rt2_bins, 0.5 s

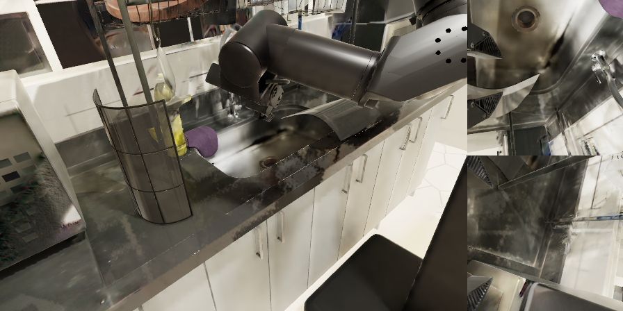R 264 -452 278, 75 30 -60, 38 -93 1, 103. L 256 287 168, 49 -69 -53, 1 -60 80, 44. Camera -272 788 462, 71 -47 -53, -60 -80 -10

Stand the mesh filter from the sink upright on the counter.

0 128 128 128 128 128 128 0 138 80 99 97 147 164 144
